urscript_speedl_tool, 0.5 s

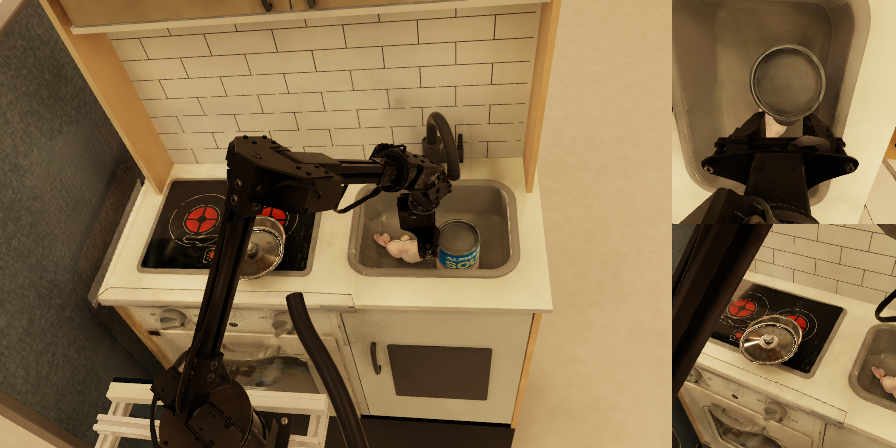R 26 706 524, 2 99 12, -4 12 -99, 38. Camera 715, -12 77 62, 99 15 0

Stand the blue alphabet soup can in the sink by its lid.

speedl(in_tool([0.001, -0.003, -0.004, 0.00, 0.01, 0.00]), a=5)
rq_move(55)
